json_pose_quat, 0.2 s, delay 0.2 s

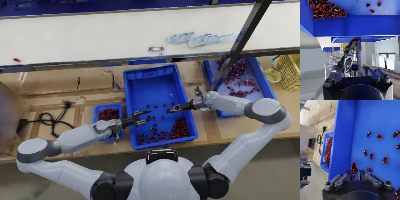R 437 -110 168, 7 81 -58, 18 -59 -79, 16. L 396 -1 248, 27 -95 -12, 96 28 0, 41. Camera -35 32 1252, 47 -3 -88, -9 -100 -2
{"right": {"position": [0.437, -0.110, 0.168], "rotation": [0.451, -0.887, -0.063, -0.071], "gripper": 0.016}, "left": {"position": [0.396, -0.001, 0.248], "rotation": [0.529, 0.450, 0.599, -0.398], "gripper": 0.041}}

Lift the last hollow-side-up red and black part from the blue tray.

{"right": {"position": [0.420, -0.081, 0.207], "rotation": [0.632, -0.772, 0.046, -0.059], "gripper": 0.010}, "left": {"position": [0.397, 0.000, 0.247], "rotation": [0.544, 0.442, 0.579, -0.416], "gripper": 0.042}}
